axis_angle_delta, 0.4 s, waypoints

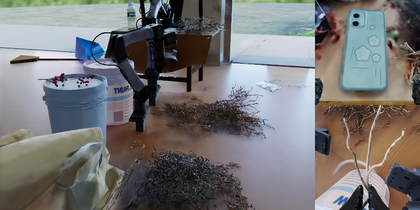R 90 -91 309, -4 34 -94, 27 -90 -34, 9. L 52 552 501, 20 71 -67, 97 -22 5, 93. Camera 388 -2210 820, -14 94 -32, 99 14 -1

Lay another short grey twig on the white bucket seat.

right position: -13.4 9.3 8.2; rotation: 0.76 0.16 0.63 24.9; gripper: 0.4
left position: 0.0 0.0 0.0; rotation: -0.86 0.07 -0.50 0.1; gripper: 9.4
